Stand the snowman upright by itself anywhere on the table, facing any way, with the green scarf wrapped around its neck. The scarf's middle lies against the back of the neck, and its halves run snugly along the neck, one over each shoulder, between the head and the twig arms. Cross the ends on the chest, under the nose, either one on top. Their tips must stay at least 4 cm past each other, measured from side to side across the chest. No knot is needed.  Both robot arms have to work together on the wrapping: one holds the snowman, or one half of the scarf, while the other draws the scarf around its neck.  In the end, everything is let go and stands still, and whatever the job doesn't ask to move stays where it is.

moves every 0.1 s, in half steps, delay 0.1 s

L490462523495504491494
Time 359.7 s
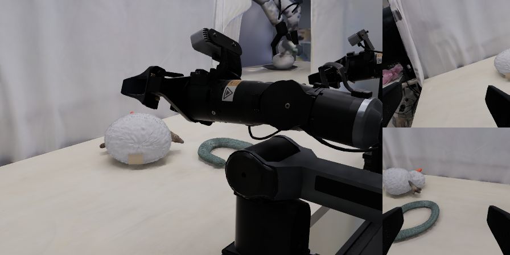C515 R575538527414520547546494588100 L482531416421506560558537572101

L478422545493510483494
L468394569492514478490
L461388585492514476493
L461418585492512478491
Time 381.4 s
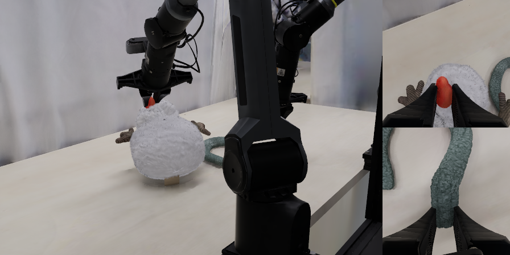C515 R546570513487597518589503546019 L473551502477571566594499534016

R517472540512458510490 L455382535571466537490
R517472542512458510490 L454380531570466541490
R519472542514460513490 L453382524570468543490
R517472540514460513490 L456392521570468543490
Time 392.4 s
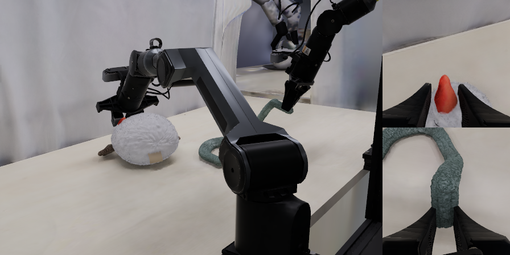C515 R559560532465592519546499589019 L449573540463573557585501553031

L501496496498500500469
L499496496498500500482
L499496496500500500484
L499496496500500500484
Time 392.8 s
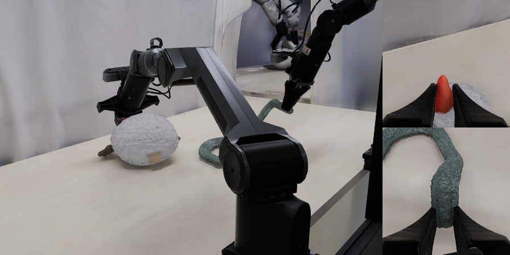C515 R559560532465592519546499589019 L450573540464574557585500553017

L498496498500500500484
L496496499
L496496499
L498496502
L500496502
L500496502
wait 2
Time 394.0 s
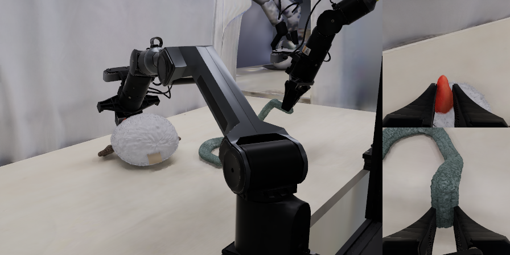C515 R559560532465592519546499589019 L450573539464574556585501553017

L529476452496518499490
L534472443500522498490
L536472435502528500490
L538470433504530501490
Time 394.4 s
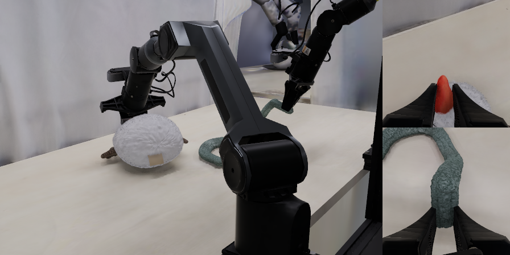C515 R559560532465592519546499589019 L456573530473579556590501544017

L521468459508522503490
L521468459510522504490
L527466452511524504490
L516466464511518506490
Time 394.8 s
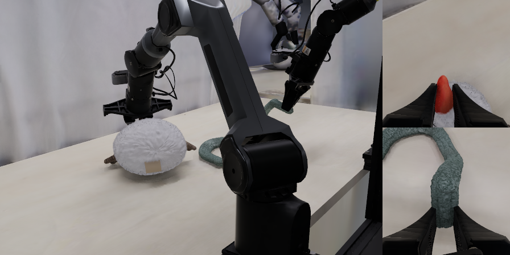C515 R559560532465592519546499589019 L463573520484580558596498529017

L517470460513518506490
L520470453513520506490
L521476447513522506490
L519482449513520506490
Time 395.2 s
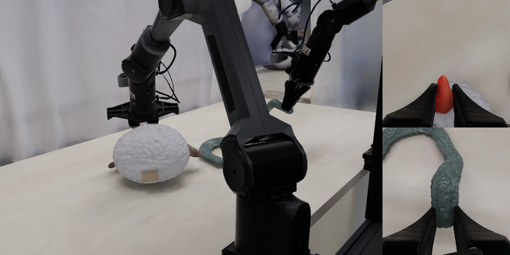C515 R559560532465592519546499589019 L469573511494579561599497514017

L511488461513512508490
L507494469511506506490
L501496480507502505490
L497500483503498505490
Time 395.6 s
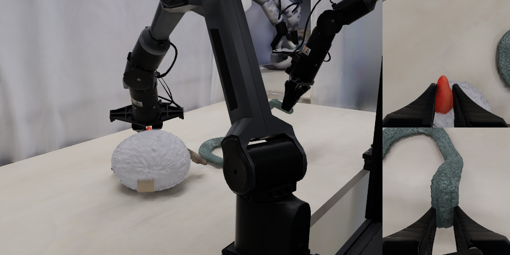C515 R559560532465592519546499589019 L473572505499575567600497504017

L492500486
L490500488499494504490
L488500490500494502524
L488500490500494502524
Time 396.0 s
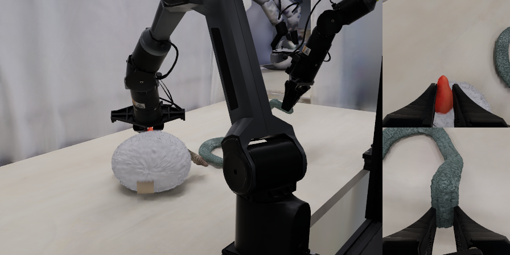C515 R559560532465592519546499589019 L473572505500574567600498503019

L488498490500494502518
L489498492499494504500
L491498494
L490496496
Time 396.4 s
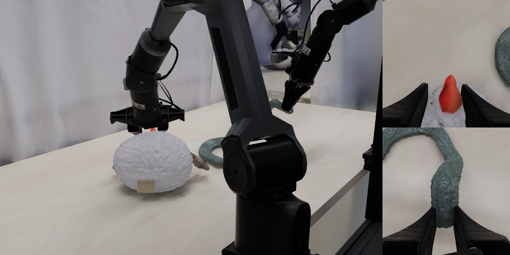C515 R559560532465592519546499589019 L472572504498574567600498505039

L494496499
L498492498496500501507
L499490496492500501507
L501484492484502499508
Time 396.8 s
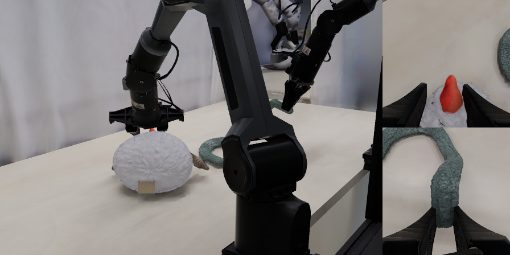C515 R559560532465592519546499589019 L472572503497575566600499506044

L503476494478504500505
L508470491470508499507
L510466488464508498505
L515462486458508499507
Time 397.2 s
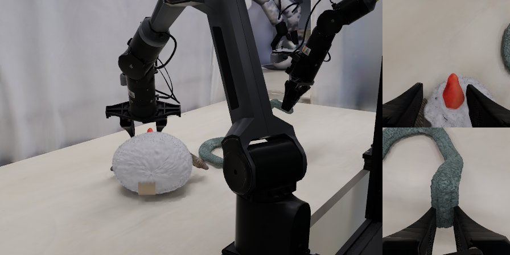C515 R559560532465592519546499589019 L470570500498583556600500505052

L515464484456506498505
L513472482456506498506
L511480482458504499505
L509486483466504498500
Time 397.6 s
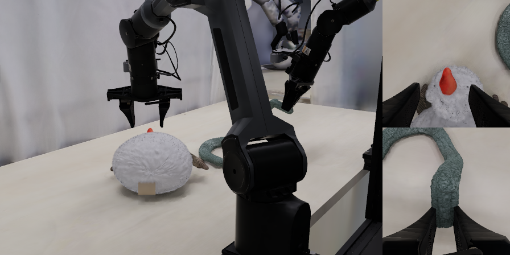C515 R559560532465592519546499589019 L472563498500593536600500501060

L508490487474504499500
L507494493484502499500
L506498499492502501500
L506498503
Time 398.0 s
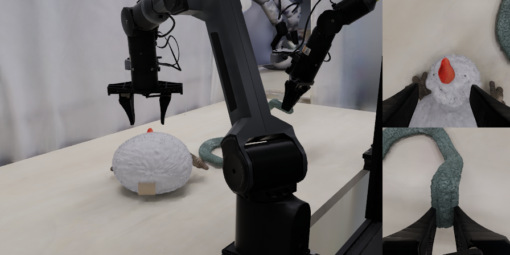C515 R559560532465592519546499589019 L472562496501597523600499499061

L503498505
L503498505
L504498503
hold
